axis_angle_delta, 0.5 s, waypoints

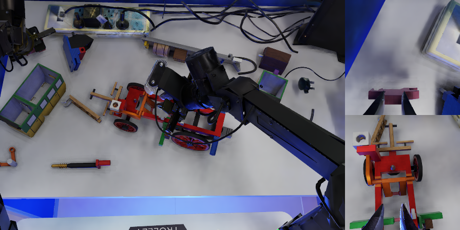R 331 -20 126, 26 61 -75, 92 -40 0, 21. L 525 331 61, 46 12 -88, 39 -92 8, 21. Camera -4 10 856, 38 -7 -92, -4 -100 6

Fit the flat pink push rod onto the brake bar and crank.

right position: 2.0 -2.5 0.1; rotation: 0.00 0.01 -1.00 3.8; gripper: 2.2
left position: -4.3 -2.7 5.9; rotation: 0.03 -0.10 -0.99 3.8; gripper: 0.0
